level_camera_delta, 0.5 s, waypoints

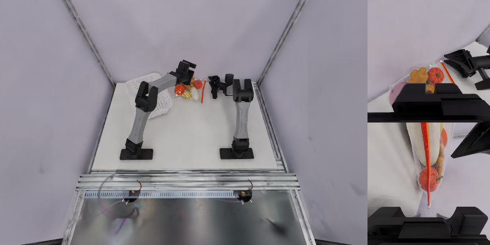R 186 912 936, -81 25 54, -20 -97 15, 45. L 23 854 851, 43 60 67, 84 0 -54, 0. Camera 955, -2 86 51, 100 2 0

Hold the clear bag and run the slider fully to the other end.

R497504498499499500501 L496529489492501505500
